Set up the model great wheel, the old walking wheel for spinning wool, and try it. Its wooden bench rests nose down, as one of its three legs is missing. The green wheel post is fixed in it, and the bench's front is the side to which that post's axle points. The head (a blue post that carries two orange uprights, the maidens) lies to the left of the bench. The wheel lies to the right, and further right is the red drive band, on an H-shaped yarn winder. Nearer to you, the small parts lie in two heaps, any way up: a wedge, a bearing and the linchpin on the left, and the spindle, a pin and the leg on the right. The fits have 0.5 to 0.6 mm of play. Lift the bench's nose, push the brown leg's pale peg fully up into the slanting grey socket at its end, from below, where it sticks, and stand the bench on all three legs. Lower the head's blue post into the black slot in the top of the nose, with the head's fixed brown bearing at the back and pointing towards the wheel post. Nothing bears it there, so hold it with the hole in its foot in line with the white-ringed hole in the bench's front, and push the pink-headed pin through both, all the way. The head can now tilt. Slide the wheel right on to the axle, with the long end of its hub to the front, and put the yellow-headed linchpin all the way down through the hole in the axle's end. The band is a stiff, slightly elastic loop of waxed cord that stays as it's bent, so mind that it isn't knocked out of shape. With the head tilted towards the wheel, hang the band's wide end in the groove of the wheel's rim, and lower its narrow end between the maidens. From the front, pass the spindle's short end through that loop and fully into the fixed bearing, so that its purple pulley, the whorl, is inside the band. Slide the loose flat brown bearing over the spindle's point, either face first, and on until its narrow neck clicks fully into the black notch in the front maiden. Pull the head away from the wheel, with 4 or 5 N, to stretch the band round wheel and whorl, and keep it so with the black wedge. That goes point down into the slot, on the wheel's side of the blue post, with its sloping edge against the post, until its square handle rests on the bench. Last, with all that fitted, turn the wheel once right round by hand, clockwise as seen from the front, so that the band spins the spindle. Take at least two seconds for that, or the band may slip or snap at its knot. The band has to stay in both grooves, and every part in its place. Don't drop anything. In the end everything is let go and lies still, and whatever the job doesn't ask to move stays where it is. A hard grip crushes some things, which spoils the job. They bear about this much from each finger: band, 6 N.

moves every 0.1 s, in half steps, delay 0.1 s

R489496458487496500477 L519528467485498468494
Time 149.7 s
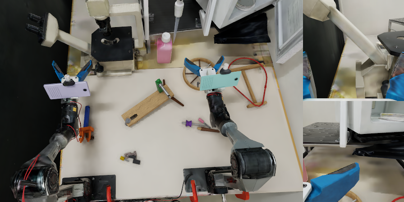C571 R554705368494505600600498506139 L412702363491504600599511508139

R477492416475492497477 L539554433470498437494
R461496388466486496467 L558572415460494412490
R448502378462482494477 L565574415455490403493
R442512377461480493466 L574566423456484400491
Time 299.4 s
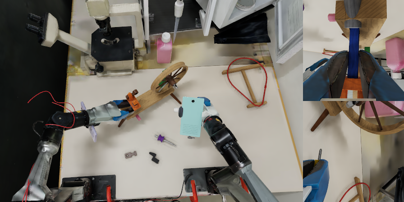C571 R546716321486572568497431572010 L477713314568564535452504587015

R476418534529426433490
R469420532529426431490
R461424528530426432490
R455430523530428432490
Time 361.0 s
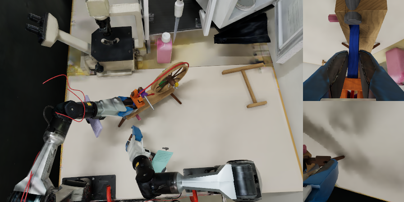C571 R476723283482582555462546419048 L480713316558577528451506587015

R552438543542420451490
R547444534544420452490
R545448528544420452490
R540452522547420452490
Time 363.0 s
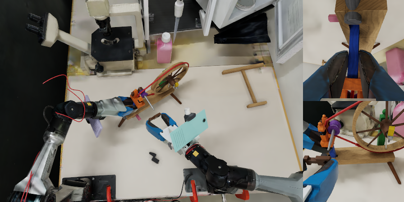C571 R499697295443541571582523552048 L480713316558577528451506587015

R499496498
hold
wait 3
R495500504
R492500509500500497490
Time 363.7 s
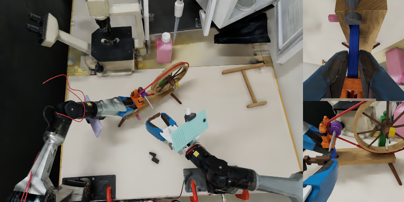C571 R499696295443541571582523553048 L480713316558577528451506587015

R492498512
R490498513
R487496513
R486498511499500498490
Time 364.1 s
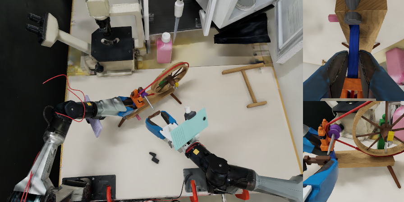C571 R499695297443540572582522553048 L480713316558577528451506587015

R487496506
R490496503
R493498501
R496498501
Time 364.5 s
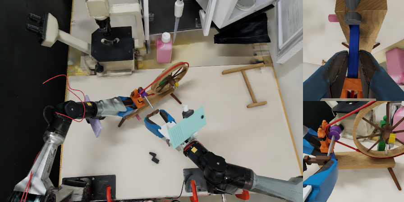C571 R497695298443540572582521553048 L480713316558577528451506587015

R494498499
R494498499
R496498501
hold
hold
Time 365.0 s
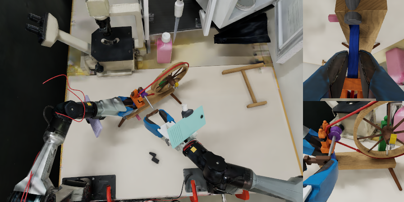C571 R497695298443541572582522553048 L480713316558577528451506587015

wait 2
R498504501
R497508503
R498508501
R500506500
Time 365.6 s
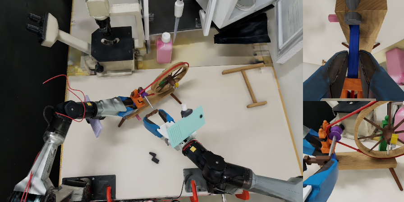C571 R496695298443541571582522553048 L480713316558577528451506587015

R501506502
R503508500
R503506500
R503506500
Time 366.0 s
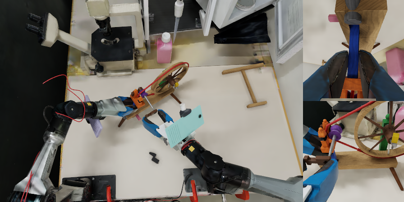C571 R496696299443541571582522553048 L480713316558577528451506587015

R503506500
R503504500
hold
hold
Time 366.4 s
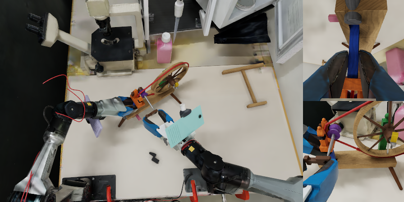C571 R496697299444542571582521552048 L480713316558577528451506587015

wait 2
R497498503
R495498507
R492498512
R490496516500502500490
R490494510
